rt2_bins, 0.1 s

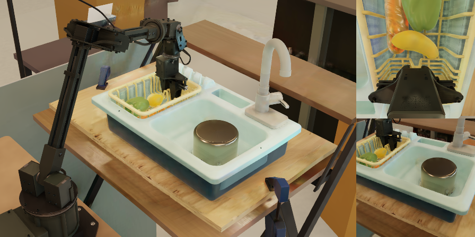R 392 133 72, -1 -1 -100, -4 100 -1, 21. Camera -275 -656 665, 55 63 -54, 76 -65 1

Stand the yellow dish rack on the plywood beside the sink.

0 128 128 128 128 128 128 255
